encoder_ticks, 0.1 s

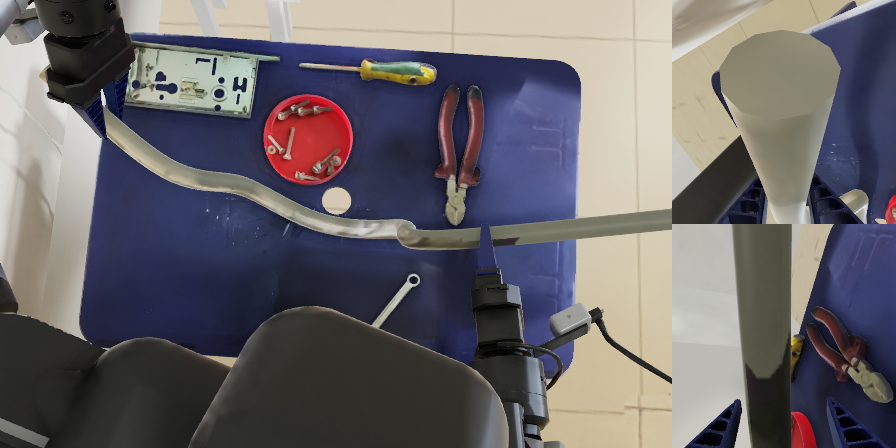R joints 26 -25 24 -118 8 2 2, 331 -124 137, 91 31 -28, -17 -34 -93, 55. L joints -54 61 -47 -56 93 109 -1, 285 367 162, -52 -14 -84, 85 -14 -51, 26. Camera 130 2 1147, 15 6 -99, 37 -93 0
2343,1767,2323,705,2144,2068,2073,55,1431,2747,1510,1407,3101,3284,2041,26

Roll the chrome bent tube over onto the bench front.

2304,1702,2336,584,2096,2300,2096,57,1431,2747,1510,1407,3101,3284,2042,0
